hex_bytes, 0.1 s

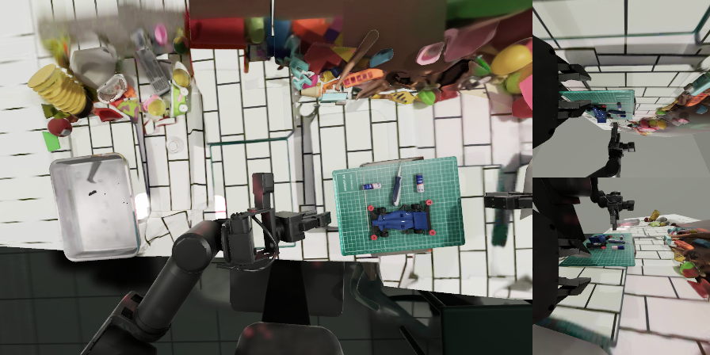R 471 601 -73, -76 65 -9, 64 76 8, 42. L 80 604 -119, 81 58 10, 58 -82 6, 40. Camera 684, -8 100 -4, 100 8 0

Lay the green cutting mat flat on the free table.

8027D18778008008009A67F782087B7F87FD802A02
